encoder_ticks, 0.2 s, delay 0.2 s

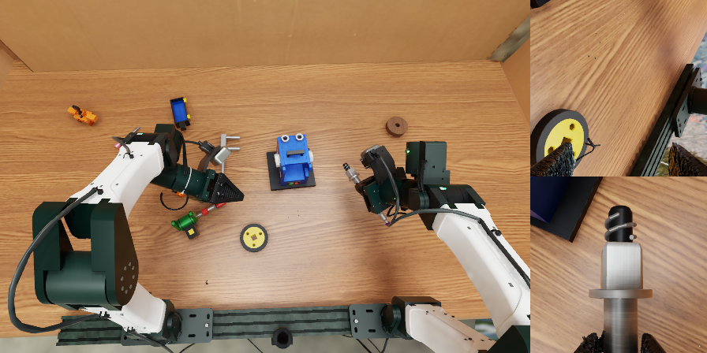R joints -1 75 43 -32 -20 -24, 295 -203 116, 42 32 -85, 48 -87 -9, 16. L joints -3 105 66 -65 57 27, 272 100 131, -16 -83 -53, -28 -47 83, 43. Camera 62 39 785, 37 -2 -93, -3 -100 1
2035,2905,2538,1684,1818,1774,16,2016,3246,2803,1309,2701,2353,43

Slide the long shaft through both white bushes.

2108,2814,2500,1609,1709,1713,0,2056,3218,2743,1277,2782,2271,44
